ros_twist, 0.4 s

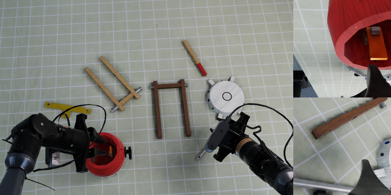R 299 -172 76, 65 31 -69, 72 -53 45, 29. L 236 151 133, 2 -58 -82, 100 3 0, 24. Camera -5 42 1074, 37 -2 -93, -4 -100 0

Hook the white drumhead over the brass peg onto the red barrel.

right_twist: {linear: {x: 0.066, y: -0.200, z: -0.055}, angular: {x: 0.81, y: 0.44, z: -0.49}}
right_gripper: {position: 0.028}
left_twist: {linear: {x: 0.000, y: 0.001, z: 0.000}, angular: {x: 0.00, y: 0.00, z: 0.00}}
left_gripper: {position: 0.025}
